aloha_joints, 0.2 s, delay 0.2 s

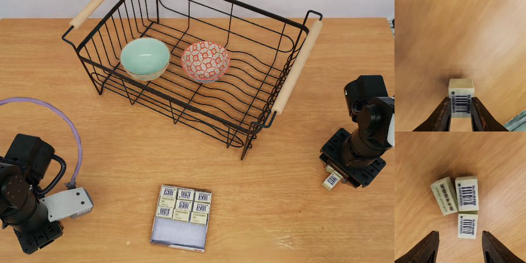R joints 2 92 56 -49 0 47, 285 -297 48, 8 0 -100, -72 -69 -5, 40. L joints -11 73 36 -55 0 45, 165 274 36, -3 2 -100, -83 -56 1, 19. Camera 0 -9 721, 49 0 -87, 0 -100 0
[-0.194, 1.268, 0.630, -0.955, -0.008, 0.779, 0.21, 0.034, 1.613, 0.984, -0.857, 0.005, 0.828, 0.43]

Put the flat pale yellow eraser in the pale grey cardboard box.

[-0.859, 1.343, 0.813, -0.884, -0.140, 0.559, 0.13, 0.034, 1.613, 0.984, -0.857, 0.005, 0.828, 0.43]
